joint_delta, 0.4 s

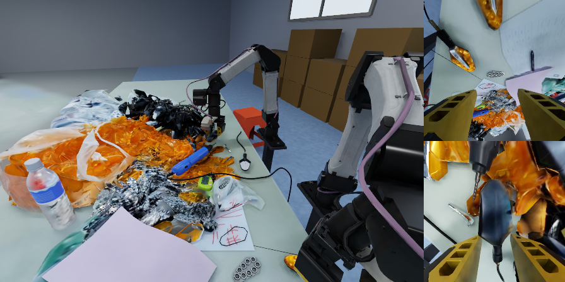R joints -2 98 65 -55 -8 -64, 303 -217 64, 3 14 -99, 89 -46 -3, 44. L joints 57 93 72 -64 22 -70, 219 453 135, 37 -13 -92, 76 61 22, 66. Camera 421 641 503, -11 -87 -49, -99 13 -1

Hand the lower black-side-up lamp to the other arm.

R514469585437432593489 L437515488658568453501
